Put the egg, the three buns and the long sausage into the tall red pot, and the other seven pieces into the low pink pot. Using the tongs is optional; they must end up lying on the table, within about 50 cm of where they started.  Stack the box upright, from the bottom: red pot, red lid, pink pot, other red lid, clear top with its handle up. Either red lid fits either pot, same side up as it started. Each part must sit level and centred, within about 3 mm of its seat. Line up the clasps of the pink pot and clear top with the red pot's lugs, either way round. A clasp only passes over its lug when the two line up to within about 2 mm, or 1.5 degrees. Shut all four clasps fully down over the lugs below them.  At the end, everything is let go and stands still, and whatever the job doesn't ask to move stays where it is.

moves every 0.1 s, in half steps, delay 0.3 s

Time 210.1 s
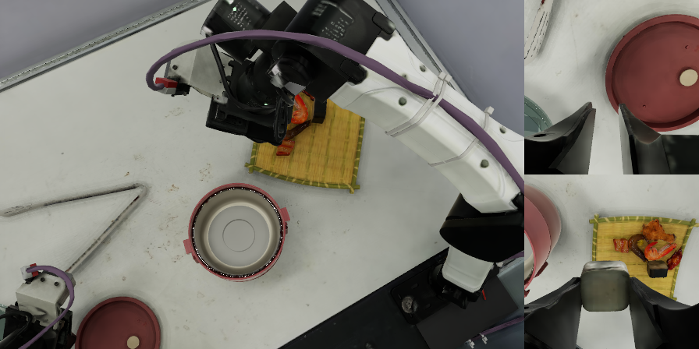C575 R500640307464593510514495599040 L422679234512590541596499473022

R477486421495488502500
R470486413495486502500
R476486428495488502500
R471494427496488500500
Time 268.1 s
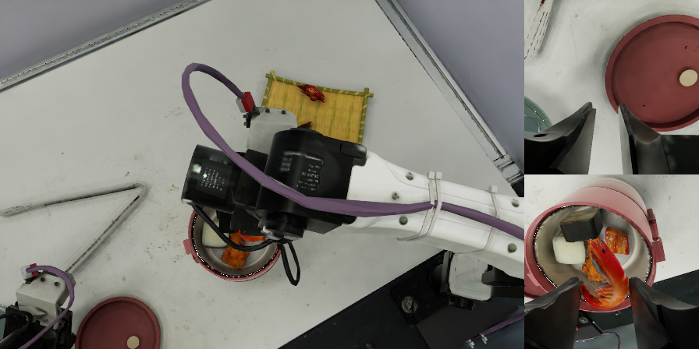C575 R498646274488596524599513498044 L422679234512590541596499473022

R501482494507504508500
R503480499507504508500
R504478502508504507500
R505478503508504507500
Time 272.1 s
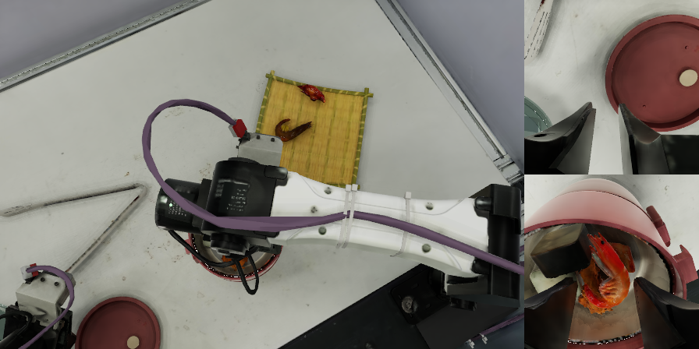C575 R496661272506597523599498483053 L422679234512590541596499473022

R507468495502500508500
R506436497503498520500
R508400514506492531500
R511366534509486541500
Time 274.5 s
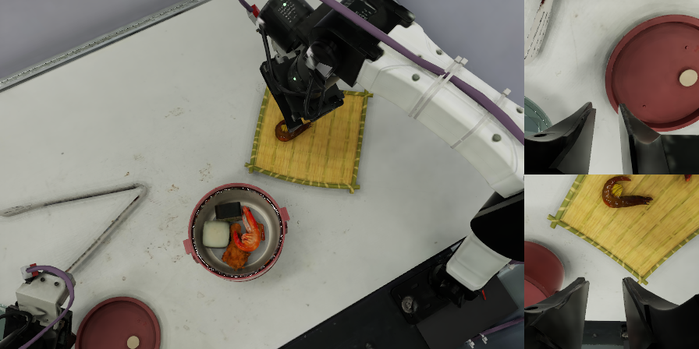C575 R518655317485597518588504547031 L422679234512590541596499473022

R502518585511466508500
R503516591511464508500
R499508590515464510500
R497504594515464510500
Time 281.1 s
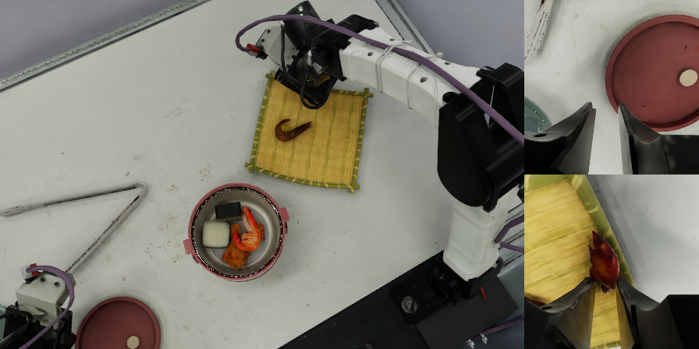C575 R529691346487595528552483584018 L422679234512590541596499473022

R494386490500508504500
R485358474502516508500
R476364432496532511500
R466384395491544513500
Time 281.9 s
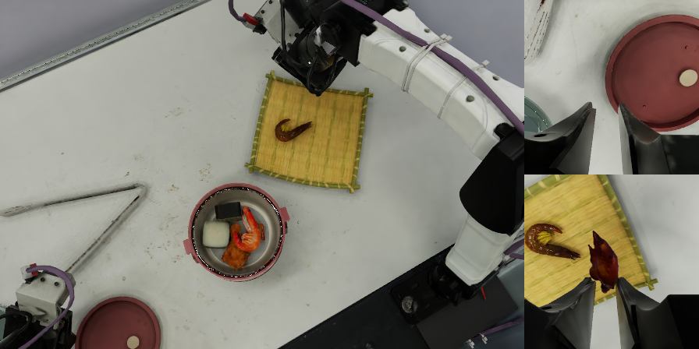C575 R525665337485594530562486577018 L422679234512590541596499473022

R460416380486570517500
R462416381488570518500
R467438393488566514500
R471458402489562512500
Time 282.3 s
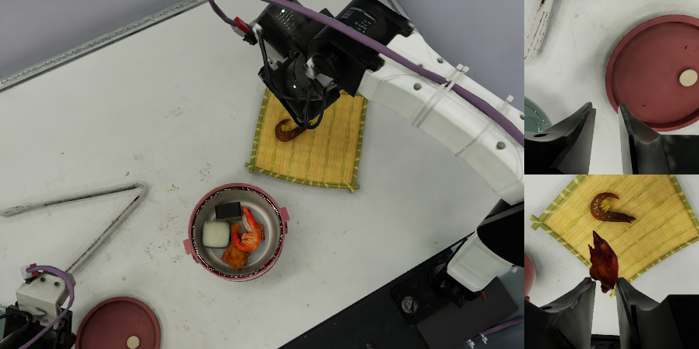C575 R517653317485595527579495562018 L422679234512590541596499473022

R476476419489556508500
R475490425491556509500
R470496425493554510500
R469500431494550511500
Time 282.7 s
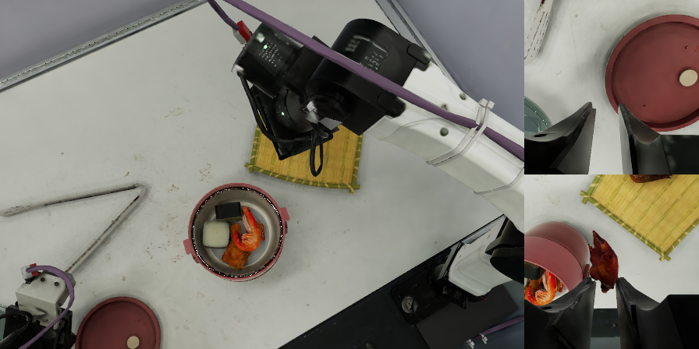C575 R511642299484595527591505540018 L422679234512590541596499473022

R471508432494550511500
R476518439495548509500
R480526446495544504500
R478524456495538504500
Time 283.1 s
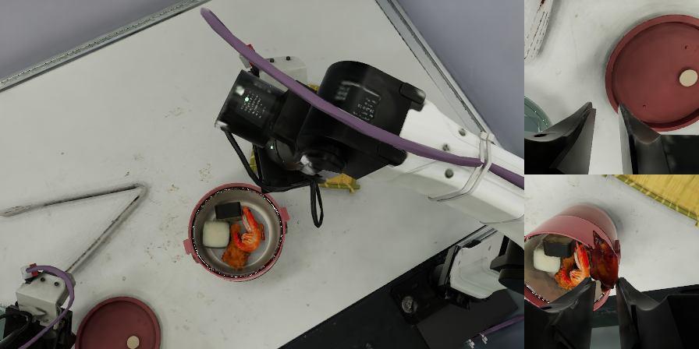C575 R507639286483595526597511521018 L422679234512590541596499473022

R483518477498530504500
R486518483499526502500
R489518487502524501500
R488518484502520501500
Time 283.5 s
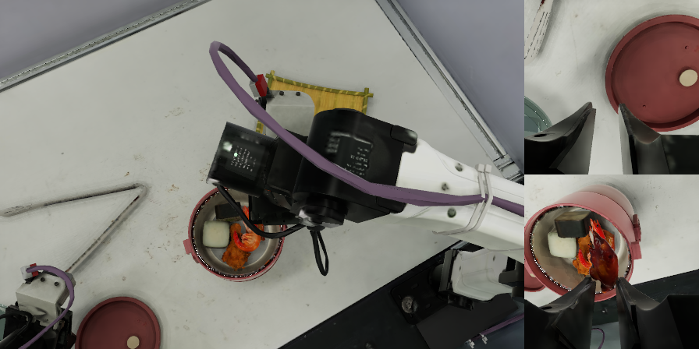C575 R504640276484595525599515505018 L422679234512590541596499473022

R488520484501518498500
R488518489501516498500
R489518492503516499500
R490520490503516499500
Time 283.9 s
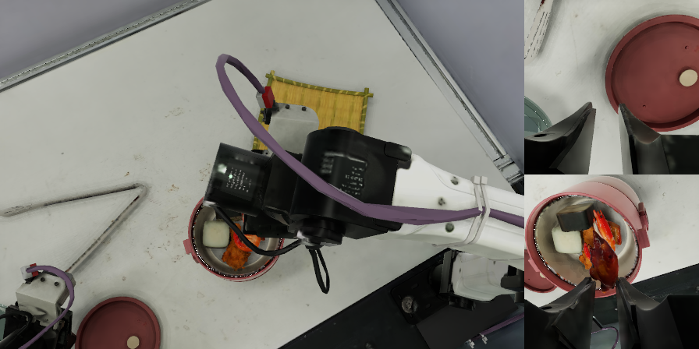C575 R502641273484595525598517497018 L422679234512590541596499473022

R491520491501514498500
R493520496502512496500
R494516503504508497500
R494516506504506497500
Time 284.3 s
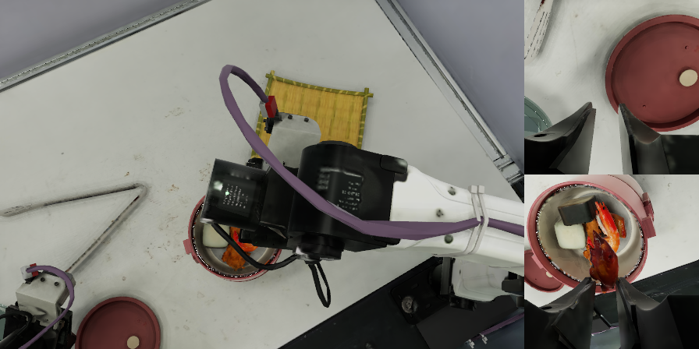C575 R501641270484595526598519492018 L422679234512590541596499473022

R494516506504504497500
R494516506504504497500
R495514504
R494510503
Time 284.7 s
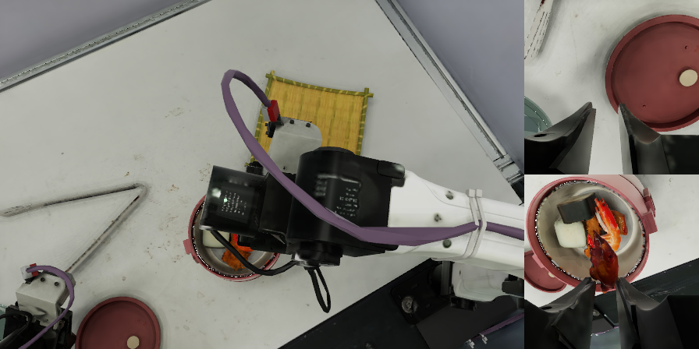C575 R501641270484595526598519489018 L422679234512590541596499473022

R494508503
R496508503
R497508501
R500508500
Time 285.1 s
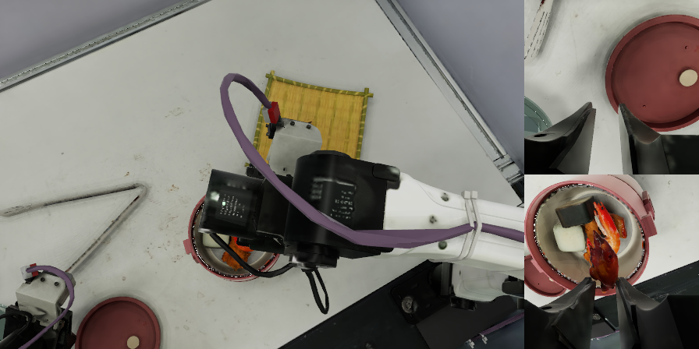C575 R501642270485595527598519488018 L422679234512590541596499473022

R500504500
R500504500
R500504500
hold
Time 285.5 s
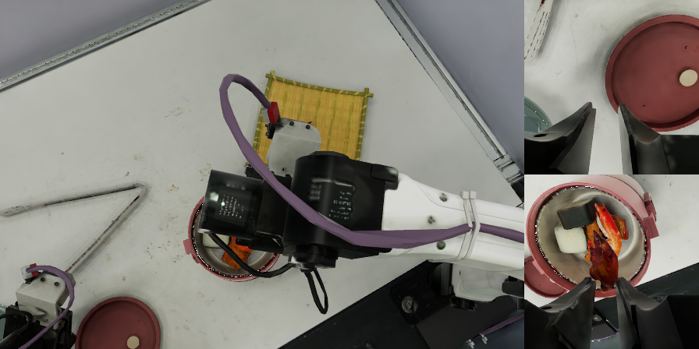C575 R501643270485595528597519488018 L422679234512590541596499473022

hold
hold
hold
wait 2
R502522496496504486500
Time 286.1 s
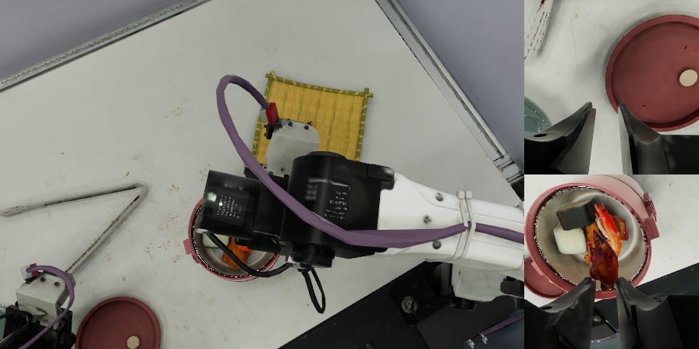C575 R500643270486595528598518488018 L422679234512590541596499473022

R503544495494508474500
R504564493491512466500
R506566489491514466500
R507552490494510478500
R507538490497508489500
R508518493497506496500
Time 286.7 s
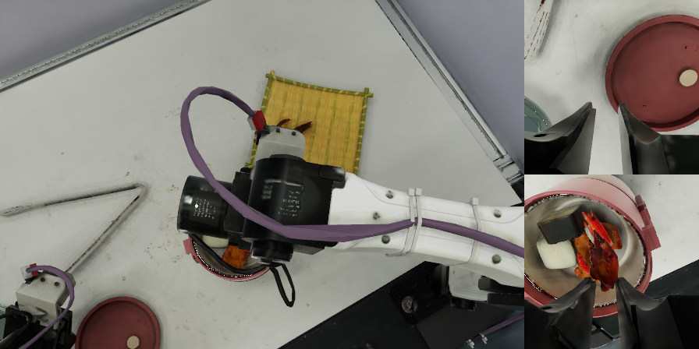C575 R500652270499597525599505485018 L422679234512590541596499473022

R508510493
R503502495497502501514
R503500495497502501509
R501502494497502501507
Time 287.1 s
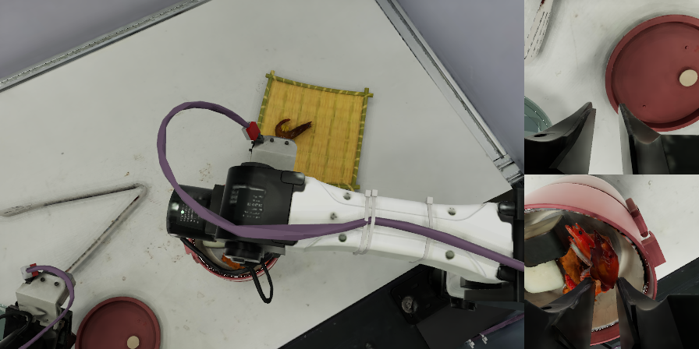C575 R501659270507597524598497482018 L422679234512590541596499473022

R498502495
R498502495
R500502496
R500500496
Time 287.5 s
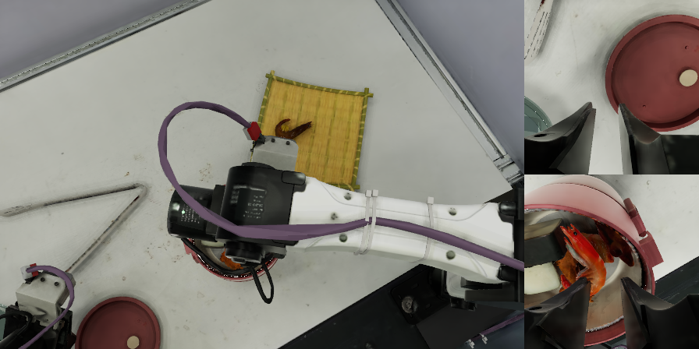C575 R501659270508597524598497481028 L422679234512590541596499473022

R498470495500500512500
R498440495503500524500
R498412504506492535500
R501390510508482541500
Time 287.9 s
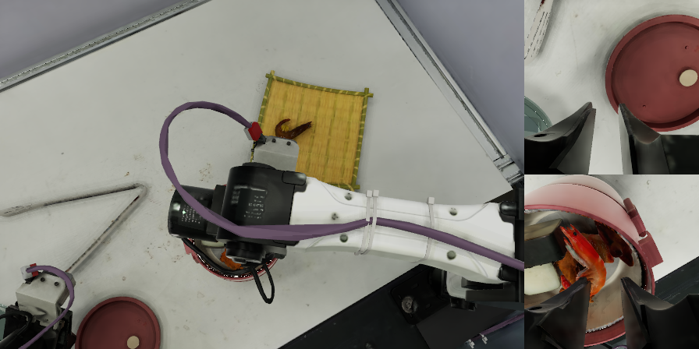C575 R501659270508597524598497481028 L422679234512590541596499473022

R505402523505466532500
R509430534506454519500
R507458545505446507500
R502468547505440503500
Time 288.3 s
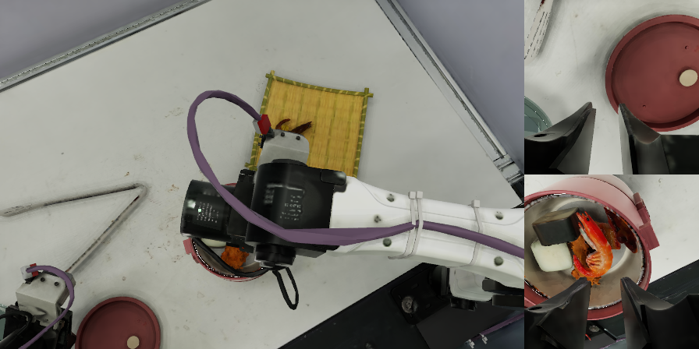C575 R501650270494596526598511484028 L422679234512590541596499473022

R502468542504434505500
R499466543506432506500
R498466545508432507532
R497466544507432508532
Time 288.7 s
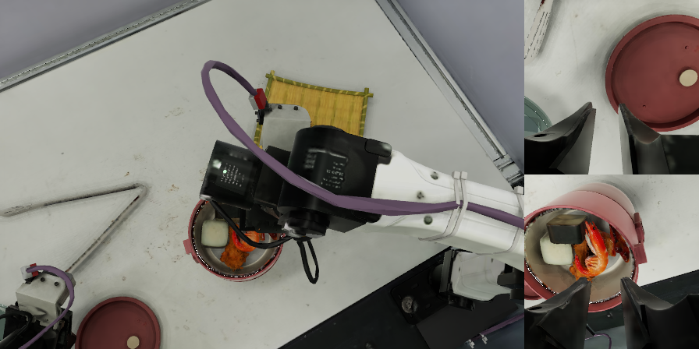C575 R503646276487596525599513504028 L422679234512590541596499473022

R494468545507432508523
R494474545507432508500
R493480546508432507500
R492490548508432507500
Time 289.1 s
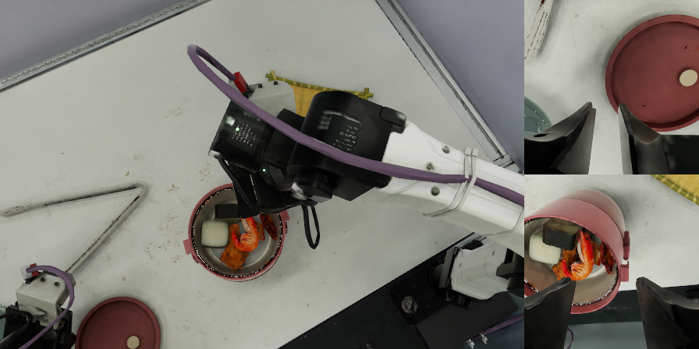C575 R505644282481596521594512531058 L422679234512590541596499473022

R491496550508432507500
R491500550508432507500
R491504550508432507500
R491510550509430509500
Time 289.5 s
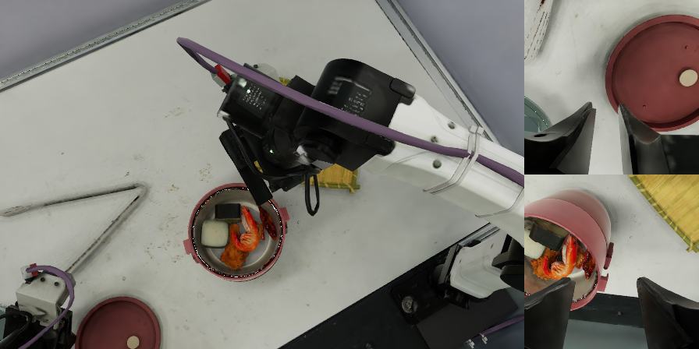C575 R507644289477596516582511556059 L422679234512590541596499473022

R490514552509430509500
R490520552509432509500
R494528549506432506500
R495536547505432503500
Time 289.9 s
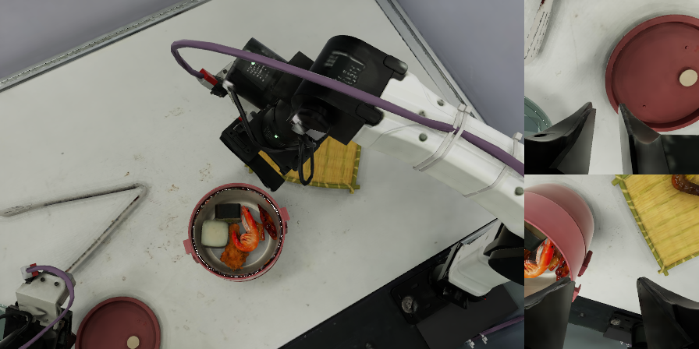C575 R508647295474596510563509577059 L422679234512590541596499473022

R497536548505432503500
R497534548506432506500
R497532548505432507500
R497532548505432507500
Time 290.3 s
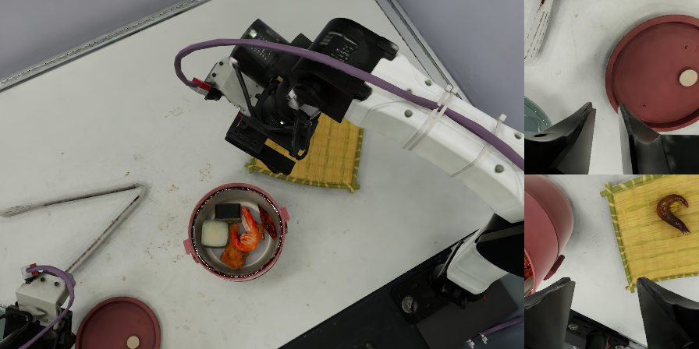C575 R510652303472596505540507592059 L422679234512590541596499473022

R497532548505432507500
R497532548506432506500
R497528548505432507500
R494524549505434507500
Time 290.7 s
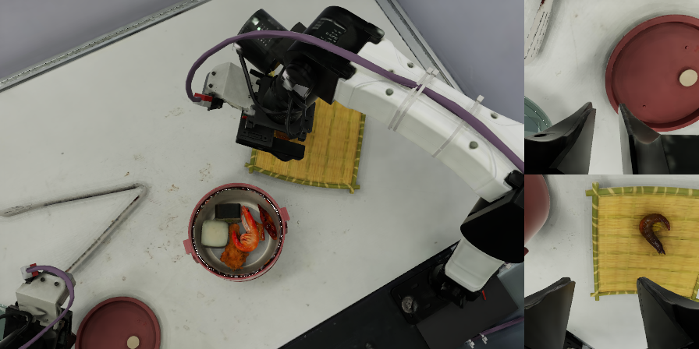C575 R511659309473596498513505599059 L422679234512590541596499473022

R491510538504450509500
R491502534503454511500
R492498527503458511500
R492498527501460510500
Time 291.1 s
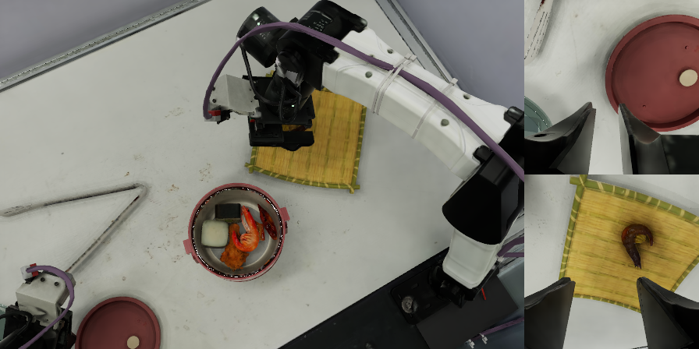C575 R513666316477597492485504599059 L422679234512590541596499473022

R492500523500468509500
R492498519498472508500
R494496515498474508500
R494494515498474508500
